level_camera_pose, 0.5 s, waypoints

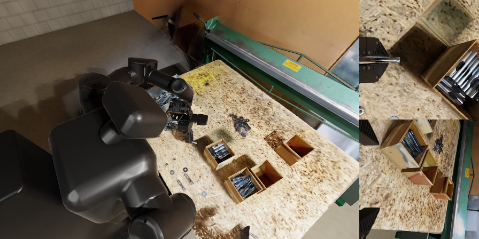R 304 730 15, 42 57 71, 86 0 -51, 108. L 58 807 446, 20 98 -7, -33 -1 -94, 11. Camera 853, 0 81 59, 100 0 0
R576683254542557571586500449108 L514702362520598493467499406011

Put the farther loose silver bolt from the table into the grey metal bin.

L507668374522597499492500400000
